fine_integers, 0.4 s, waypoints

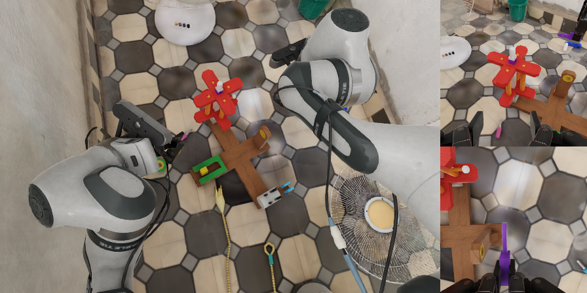R 610 -221 271, 1 0 -100, 29 -96 1, 12. L 564 133 349, 50 -56 -66, -75 -67 0, 60. Camera 308 115 1003, 27 -14 -95, -21 -97 8
60981,-22117,27074,31032,4518,135,1245,56366,13347,34935,23643,-10576,10675,5988

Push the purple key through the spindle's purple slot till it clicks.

62555,-7162,26728,30925,4692,237,0,56364,13345,34944,23653,-10576,10665,6005
